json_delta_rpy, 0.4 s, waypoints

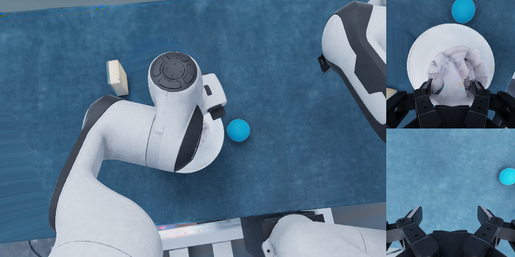R 388 -367 271, 0 0 -100, -16 99 0, 85. L 318 6 188, -2 -1 -100, -97 -23 2, 56. Camera 125 10 994, 22 -3 -97, -15 -99 0

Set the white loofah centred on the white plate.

{"right": {"rotation": {"roll": 0.0, "pitch": -0.1, "yaw": 0.0}}, "left": {"position": {"x": -0.8, "y": 3.1, "z": -13.6}, "rotation": {"roll": 0.6, "pitch": -0.9, "yaw": -0.4}, "grip": 0.19}}
